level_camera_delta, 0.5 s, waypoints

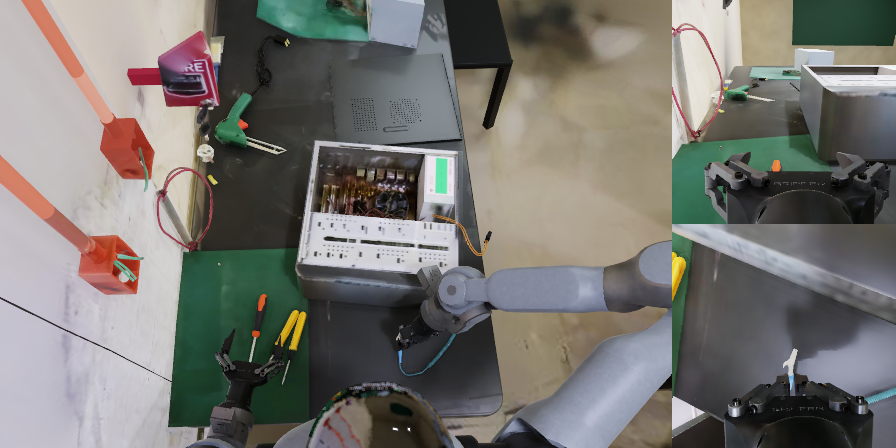R 136 1193 264, -30 94 -15, 90 33 29, 7. L -185 1120 284, 15 27 95, 99 -1 -15, 102. Camera 1236, -1 90 44, 100 1 0

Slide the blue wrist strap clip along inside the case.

R501508492488483492493
